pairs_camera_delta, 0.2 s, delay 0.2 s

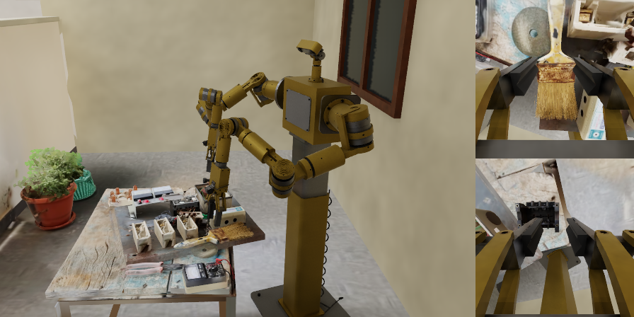R -142 48 2151, -14 92 36, 22 -33 92, 36. L -94 240 1632, -14 95 28, -46 -31 83, 53. Camera 876, 0 -94 -34

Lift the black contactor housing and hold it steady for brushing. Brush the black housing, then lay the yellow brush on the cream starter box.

R: position x=-9 y=+36 z=+17 rotation rx=+0.2 ry=-0.2 rz=-0.2 grip=-1 | L: position x=-25 y=+42 z=+3 rotation rx=-0.2 ry=-0.1 rz=-0.3 grip=-1
